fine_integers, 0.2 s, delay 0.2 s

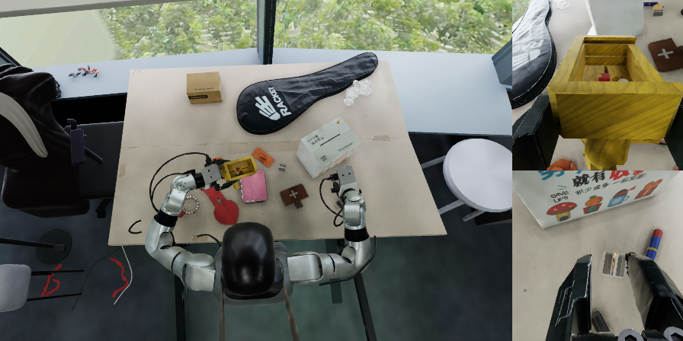R 278 -323 81, 65 1 -76, 15 -98 12, 26. L 314 52 161, 33 -88 -35, -94 -27 -23, 62. Camera 3 -15 1039, 33 -2 -94, -6 -100 0
27818,-32285,8091,28759,2905,10667,2629,31393,5231,16051,16603,-14749,13684,6204

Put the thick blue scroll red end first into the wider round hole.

27441,-36170,6631,29863,-1071,10731,2792,31380,5234,16029,16606,-14746,13672,2116
